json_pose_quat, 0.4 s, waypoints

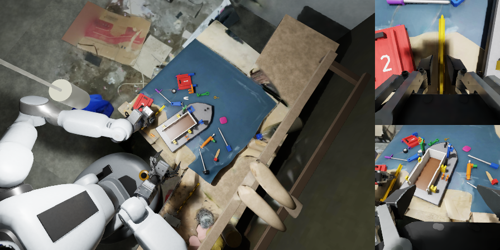R 390 -16 171, 71 29 -64, 37 -93 0, 98. L 430 237 2, 51 11 -85, 20 -98 -1, 25. Camera 463 -40 1087, 8 11 -99, 81 -59 0
{"right": {"position": [0.390, -0.016, 0.171], "rotation": [0.080, -0.888, -0.173, -0.418], "gripper": 0.098}, "left": {"position": [0.430, 0.237, 0.002], "rotation": [0.031, -0.958, -0.096, -0.270], "gripper": 0.025}}

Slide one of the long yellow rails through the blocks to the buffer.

{"right": {"position": [0.391, -0.016, 0.171], "rotation": [0.080, -0.888, -0.174, -0.418]}, "left": {"position": [0.435, 0.236, -0.004], "rotation": [0.028, -0.957, -0.096, -0.273], "gripper": 0.000}}
